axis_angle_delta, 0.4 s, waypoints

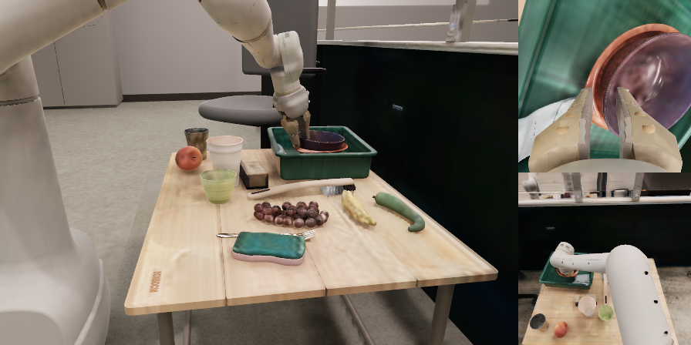R 710 177 75, 32 10 -94, 90 28 33, 23. Camera 350 -874 361, 20 92 -33, 98 -22 0

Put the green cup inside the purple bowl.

position: -5.1 -2.5 7.2; rotation: -0.05 0.49 -0.87 2.0; gripper: 2.4
